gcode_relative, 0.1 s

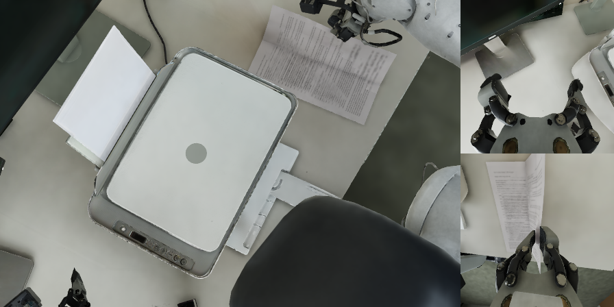R 362 -556 114, 33 10 -94, 27 -96 0, 8. L 451 240 188, 80 -14 -59, -16 -99 2, 120. Camera 179 47 1257, 16 -20 -97, -78 -62 0

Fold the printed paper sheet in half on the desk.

T1 G91 G1 X-0.2 Y3.1 Z0.9 A0.0 B0.0 C0.0 S0.0
